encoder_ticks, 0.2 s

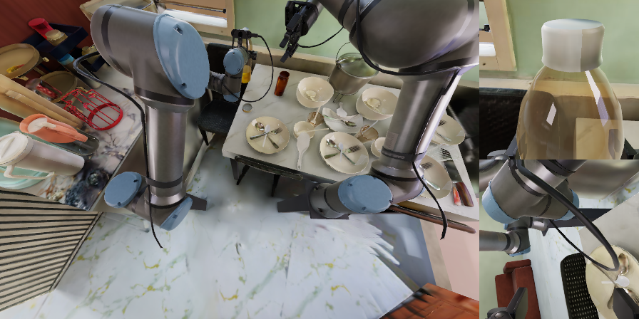R joints -74 -132 -47 -140 137 -57, 564 -159 291, -68 57 -47, 35 -31 -88, 79. L joints -112 -132 -93 22 101 -5, 749 -6 198, 92 -17 -36, -18 -98 1, 76. Camera -70 3 648, 38 2 -92, 2 -100 -1
1205,546,1510,460,3601,1404,79,773,548,987,2297,3200,1991,76

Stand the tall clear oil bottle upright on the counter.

1208,531,1513,426,3618,1369,79,785,564,966,2308,3195,1996,65
